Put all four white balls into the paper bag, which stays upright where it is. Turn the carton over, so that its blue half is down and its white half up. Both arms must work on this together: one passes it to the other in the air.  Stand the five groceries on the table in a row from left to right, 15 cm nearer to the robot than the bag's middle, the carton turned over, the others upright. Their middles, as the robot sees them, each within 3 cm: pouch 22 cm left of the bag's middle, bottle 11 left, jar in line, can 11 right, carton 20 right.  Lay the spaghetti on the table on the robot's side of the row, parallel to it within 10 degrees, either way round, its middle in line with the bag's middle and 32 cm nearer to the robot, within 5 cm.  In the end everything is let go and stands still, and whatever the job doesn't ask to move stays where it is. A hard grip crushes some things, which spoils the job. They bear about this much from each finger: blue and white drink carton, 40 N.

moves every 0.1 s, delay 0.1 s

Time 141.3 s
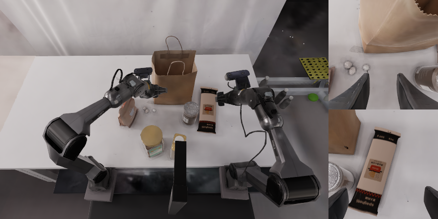C559 R564669366488583554598503518086 L488680374523584548597480488029

L500546504504500510500
L500546504504500510500
L500546505503500510500
L500544506502500509500
L501538506502500508500
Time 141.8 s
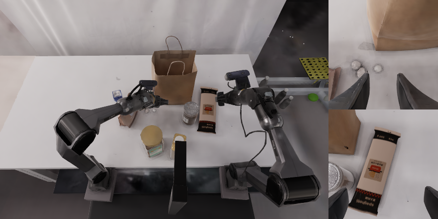C559 R564669366488583554598503518086 L487699375510585552599495489029

L501533506502501507500
L501527505501501506500
L501524504501501505500
L500520503500501504500
L500517502500501503500
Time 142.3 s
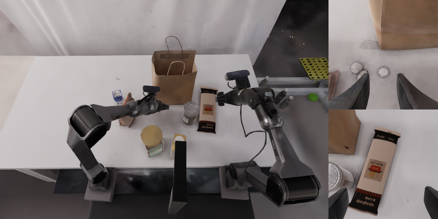C559 R564669366488583554598503518086 L486710377503584554599503489029

L500515501
L500514501500500503500
L500514501
L500514501500501503500
L500513501500501503500
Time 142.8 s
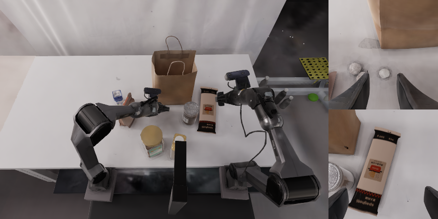C559 R564669366488583554598503518086 L486714377501584555599506489029

L500511501
L500508500
L500507499
L500506499
L500506499
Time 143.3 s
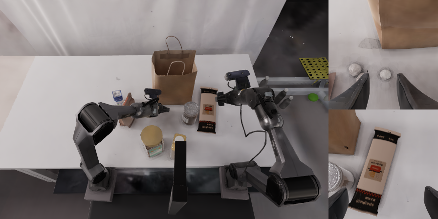C559 R564669366488583554598503518086 L486715378500584555599507489029

L501506500
L501506500
L501506500
L501505500
L501505500
L501504500
L501503500
L501503500
L500503500
L500503500
L500502500
L500502500
L500502500
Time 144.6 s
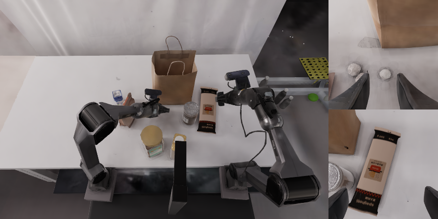C559 R564669366488583554598503518086 L486716378500584555599508489029

L500502500
L500502500
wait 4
L501508502
L501516504
L501522507
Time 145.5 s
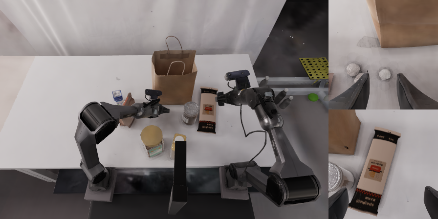C559 R564669366488583554598503518086 L486718378500584555599508488029

L499524508
L498521508
L497519507
L497514505
L497510503
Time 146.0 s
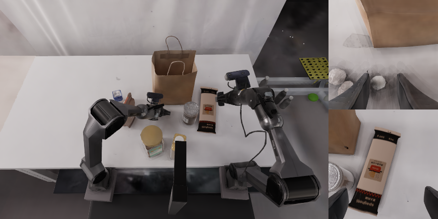C559 R564669366488583554598503518086 L487727380501584554599508487029

L497507502
L496508501
L495507500
L495507499
L495507499
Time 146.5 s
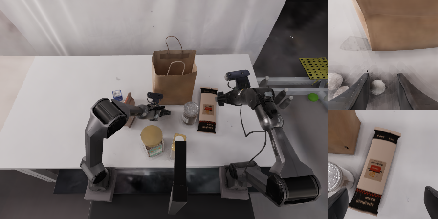C559 R564669366488583554598503518086 L488728381502583556599507487029

L495507499
L495507498
L495507498
L495507498498498501495
L495507498498498501495
L494507499498498501494
L494507499499498502494
L493507499499498502494
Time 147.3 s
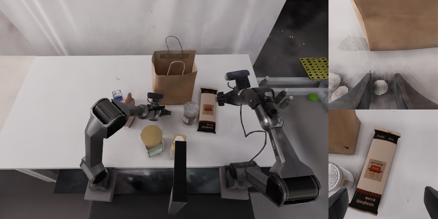C559 R564669366488583554598503518086 L489728381503583556599506487022

L493507499499498502494
L492507499498499502494
L492507498498499503494
L493507498498499503494
L493507498498499502495
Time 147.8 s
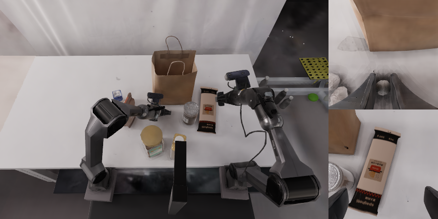C559 R564669366488583554598503518086 L489728381503583556599505487014

L493507498498498502495
L492494496498498502507
L492481493498498502500
L493463489499499501500
L494448487500499499500
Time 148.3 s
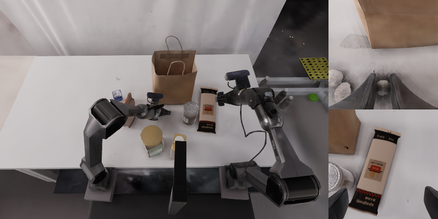C559 R564669366488583554598503518086 L488725380502584555599506487014

L496438486499500496500
L497434486498500494500
L500430491497500491500
L501427495497500488500
L501426499496500486500
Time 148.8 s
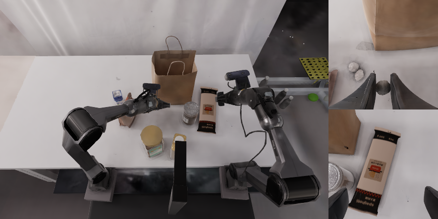C559 R564669366488583554598503518086 L488700375509584553599497487014

L500426501495500485500
L502427504494501484500
L503427506494502482500
L507431511494503481500
L510434516494504480500
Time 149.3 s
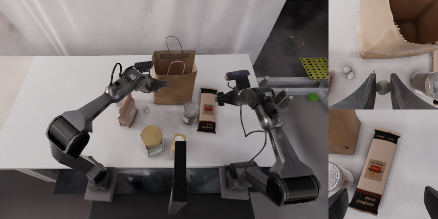C559 R564669366488583554598503518086 L490670378527584548596474490014

L517446525493505480500
L523458532492505480500
L529473532493506481500
L532481529494506483500
L530486524495505485500
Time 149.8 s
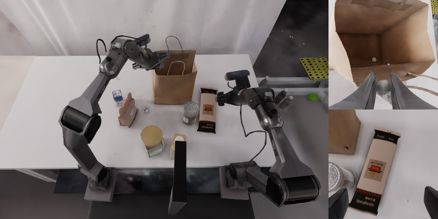C559 R564669366488583554598503518086 L499651391551577539585448490014

L532490521495505485500
L535492519495506485500
L536494517495506486500
L537499512494506487500
L538504507493506488500
